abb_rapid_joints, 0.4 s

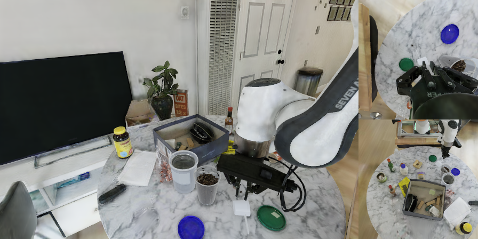R joints 42 9 -15 -149 8 160 94, 396 193 130, 1 2 -100, 96 27 1, 22. Camera 247 571 577, 66 -60 -45, -69 -72 -5
MoveAbsJ [42.2,9.4,-15.4,-149.3,7.5,160.2,93.9], vmax, fine, tool0;
g_MoveTo 22.0;

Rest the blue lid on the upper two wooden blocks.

MoveAbsJ [44.4,18.7,-12.5,-138.8,9.9,158.0,98.4], vmax, fine, tool0;
g_MoveTo 21.8;
